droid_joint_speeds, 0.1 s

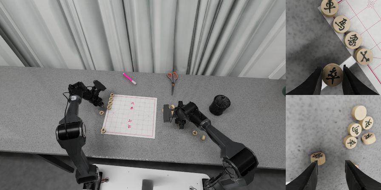R joints 34 91 -74 -10 62 -57, 315 -128 75, 30 0 -95, 95 3 30, 36. L joints 14 105 -85 -21 65 60, 404 334 42, 23 -24 -94, -65 -76 4, 25. Camera -116 43 905, 56 3 -82, 6 -100 0

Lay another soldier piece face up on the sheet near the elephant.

[-0.02, 0.01, -0.03, 0.04, 0.02, -0.07, 0.64, 0.00, 0.02, -0.02, 0.00, 0.04, 0.00, 0.82]
